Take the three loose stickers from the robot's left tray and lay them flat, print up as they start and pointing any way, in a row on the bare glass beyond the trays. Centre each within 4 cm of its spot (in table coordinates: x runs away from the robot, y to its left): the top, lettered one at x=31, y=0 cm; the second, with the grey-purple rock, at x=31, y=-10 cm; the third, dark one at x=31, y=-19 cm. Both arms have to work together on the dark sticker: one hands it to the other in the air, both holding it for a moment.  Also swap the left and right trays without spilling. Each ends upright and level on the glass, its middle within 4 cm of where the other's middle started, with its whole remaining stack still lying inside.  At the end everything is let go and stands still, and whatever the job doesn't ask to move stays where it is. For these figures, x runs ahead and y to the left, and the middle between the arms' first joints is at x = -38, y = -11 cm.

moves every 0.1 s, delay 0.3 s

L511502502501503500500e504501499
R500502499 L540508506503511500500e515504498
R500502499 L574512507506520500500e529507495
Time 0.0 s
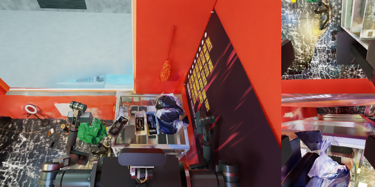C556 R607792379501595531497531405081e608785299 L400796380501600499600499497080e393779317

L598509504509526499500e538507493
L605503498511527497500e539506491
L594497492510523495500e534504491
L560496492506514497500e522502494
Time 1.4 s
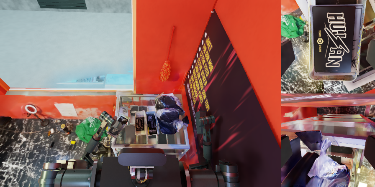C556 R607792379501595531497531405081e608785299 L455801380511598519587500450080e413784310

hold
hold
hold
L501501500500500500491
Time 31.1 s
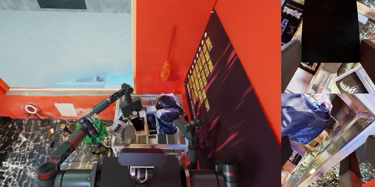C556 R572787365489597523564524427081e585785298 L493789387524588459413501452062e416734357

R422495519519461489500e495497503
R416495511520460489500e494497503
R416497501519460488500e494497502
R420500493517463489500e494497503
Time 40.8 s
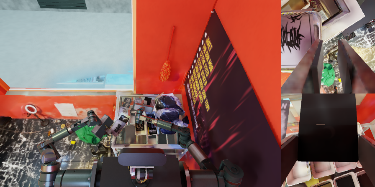C556 R517817435522576561597493475062e571744343 L445805364529595491446508416015e356757327

hold
hold
hold
hold
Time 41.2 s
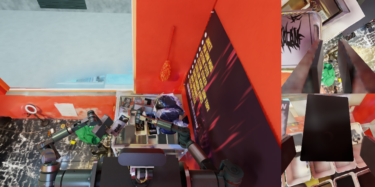C556 R517817435522576561596493475072e571743343 L445805364529595491446508416015e356757327

R500490500
R500481500
R500476491498504503460
R501473481496508506460
R500476474494510508471
R500479470493512509484e509506499
R500479469494512509494e507510497
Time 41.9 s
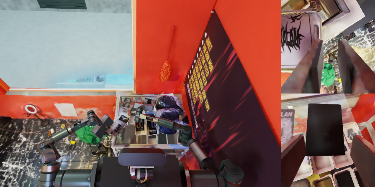C556 R517809432522578558595495471043e574742345 L445805364529595491446508416015e356757327

R499480467493512510500
R500480467493512510500
R500479468493512509500
R499482472494511508500
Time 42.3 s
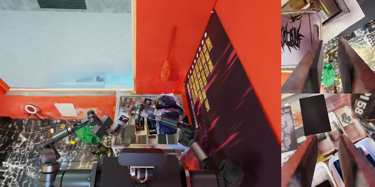C556 R518798419521586547589504454022e578742346 L445805364529595491446508416015e356757327

R500484475495510507500
R500491486497505504500
R499497498
hold
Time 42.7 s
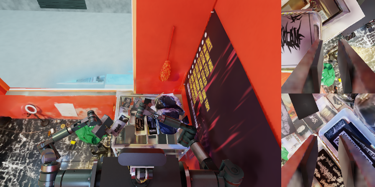C556 R518790406517592535578509438022e581744346 L445805364529595491446508416015e356757327

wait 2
R499504496500501502500e503505498
R497512486498503506500e508517491
R496521474496506512500e514531483
R497527464495510517500e521543472
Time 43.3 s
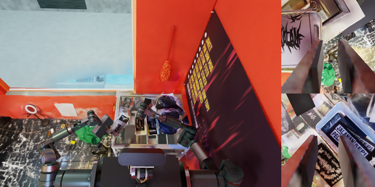C556 R517788403515593533575510435022e582746345 L445805364529595491446508416015e356757327

R502528457495514520500e525550462
R506525453494517521500e528552453
R514519453493519521500e528548446
R520513457493521520500e528542442
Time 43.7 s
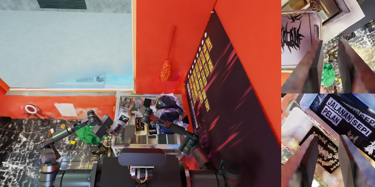C556 R516796394502596528567520428022e586756339 L445805364529595491446508416015e356757327

R525509462494522517500e526534442
R526504469495519514500e522525447
R523502477496515510500e517517459
R515501486498509505500e510509475
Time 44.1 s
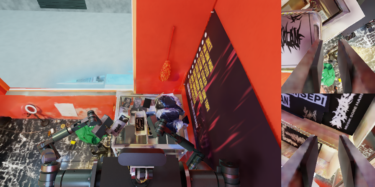C556 R522803373476594524530530409022e599778315 L445805364529595491446508416015e356757327

R505501494499503502500e504503490
hold
hold
hold
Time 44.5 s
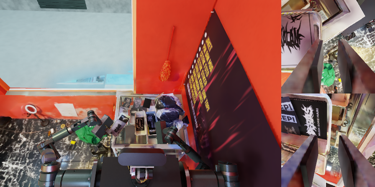C556 R529803365469592525509529405022e605785299 L445805364529595491446508416015e356758327

hold
L504504501502499499500
L509507503504498497500
L510509501504499497500
L506507500503499498500
L502509499503500498500e501511488
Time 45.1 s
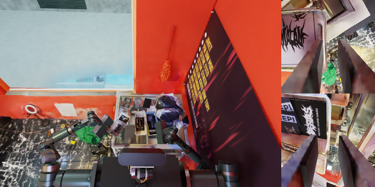C556 R530803365469592525508529405022e605785299 L447806365530595494447511416015e356758326

L500512500504500498500e499512484
L500508499
L499503496
L498501496
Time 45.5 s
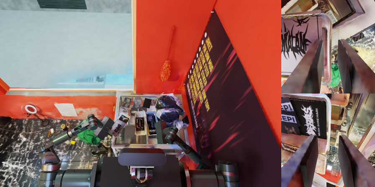C556 R530803365469592525508529405022e605785299 L449810366534594500449518416015e355762322

L499504498
L500507500
L501508501
L501508502e505507495
